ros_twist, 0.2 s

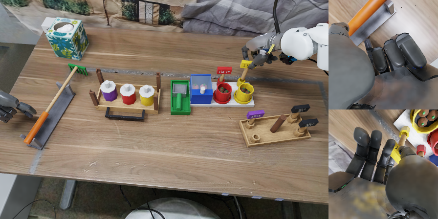R 744 -176 130, -5 40 -91, 99 12 0, 11, tips -75 152 230, -75 174 228, -92 134 186, -105 129 162, -108 128 139. L 476 550 78, -26 -72 -65, 11 64 -76, 39, tips -74 136 220, -73 188 220, -36 153 135, -15 153 131, 1 157 123. Camera 98 48 786, 54 7 -84, 12 -99 0

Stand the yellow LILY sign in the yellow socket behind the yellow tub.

right_twist: {linear: {x: 0.001, y: -0.002, z: 0.003}, angular: {x: 0.00, y: 0.00, z: 0.00}}
right_gripper: {position: 0.000}
right_thumb: {thumb_x: 0.000, thumb_y: 0.000, thumb_z: 0.000}
right_index: {index_x: 0.000, index_y: 0.000, index_z: 0.000}
right_middle: {middle_x: 0.000, middle_y: 0.000, middle_z: 0.000}
right_ring: {ring_x: 0.000, ring_y: 0.000, ring_z: 0.000}
right_little: {little_x: 0.000, little_y: 0.000, little_z: 0.000}
left_twist: {linear: {x: 0.000, y: 0.000, z: 0.000}, angular: {x: 0.00, y: 0.00, z: 0.00}}
left_gripper: {position: 0.042}
left_thumb: {thumb_x: 0.000, thumb_y: 0.000, thumb_z: 0.000}
left_index: {index_x: 0.000, index_y: 0.000, index_z: 0.000}
left_middle: {middle_x: 0.000, middle_y: 0.000, middle_z: 0.000}
left_ring: {ring_x: 0.000, ring_y: 0.000, ring_z: 0.000}
left_little: {little_x: 0.000, little_y: 0.000, little_z: 0.000}
